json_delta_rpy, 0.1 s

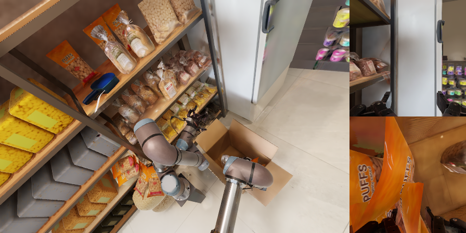R 500 46 227, 13 -6 -99, 39 92 0, 50. L 518 409 983, 97 26 0, 26 -97 0, 80. Camera 165 -101 1802, 18 60 -78, 67 -65 -35

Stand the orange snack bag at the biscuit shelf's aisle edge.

{"right": {"grip": 0.57}}
